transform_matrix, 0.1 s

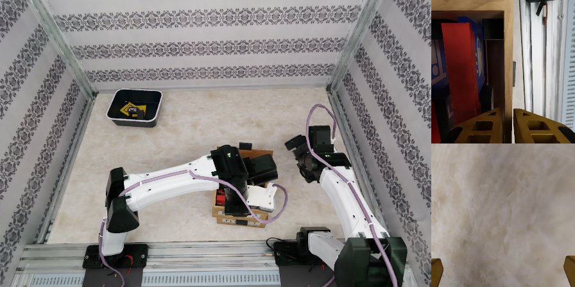R 278 -306 133, 57 -1 -82, -72 -50 -49, 90. L 90 -94 174, -6 -15 -99, -99 9 5, 5. Camera -167 -41 893, 56 2 -83, -1 -100 -3
right matrix: 0.407 -0.716 0.567 0.278 -0.867 -0.498 -0.007 -0.306 0.288 -0.489 -0.823 0.133; gripper: 0.090
left matrix: -0.082 -0.995 -0.062 0.090 -0.985 0.091 -0.148 -0.094 0.153 0.049 -0.987 0.174; gripper: 0.005

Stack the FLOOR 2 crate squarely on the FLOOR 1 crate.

right gripper: 0.091
left matrix: -0.106 -0.994 -0.030 0.095 -0.974 0.109 -0.199 -0.103 0.201 0.008 -0.980 0.188; gripper: 0.000
